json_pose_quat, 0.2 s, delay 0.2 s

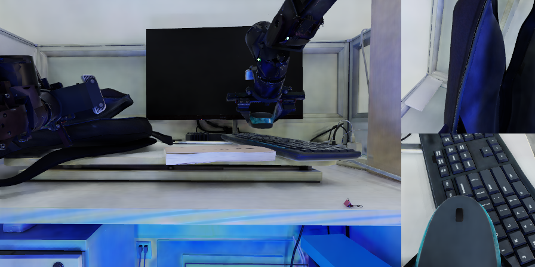R 591 -164 143, 78 -5 -62, -5 -100 1, 59. L 521 283 183, 96 14 23, 26 -28 -92, 5. Camera -35 -19 131, 100 1 -4, 0 -100 0
{"right": {"position": [0.591, -0.164, 0.143], "rotation": [0.015, 0.901, -0.022, 0.433], "gripper": 0.059}, "left": {"position": [0.521, 0.283, 0.183], "rotation": [0.503, -0.531, 0.325, -0.600], "gripper": 0.005}}

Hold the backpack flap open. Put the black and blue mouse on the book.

{"right": {"position": [0.523, -0.080, 0.147], "rotation": [0.001, 0.902, 0.002, 0.431], "gripper": 0.018}, "left": {"position": [0.518, 0.303, 0.211], "rotation": [0.408, -0.591, 0.234, -0.656], "gripper": 0.000}}
